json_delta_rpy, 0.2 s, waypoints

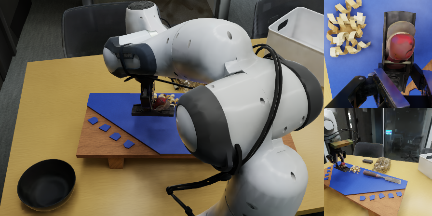R 500 133 183, -2 -2 -100, -98 18 2, 46. Camera -253 185 920, 70 -9 -71, -13 -99 0

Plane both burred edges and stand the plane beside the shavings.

{"arm": {"position": {"x": -13.1, "y": -46.2, "z": -31.1}, "rotation": {"roll": 1.5, "pitch": -1.2, "yaw": 2.7}, "grip": 0.06}}
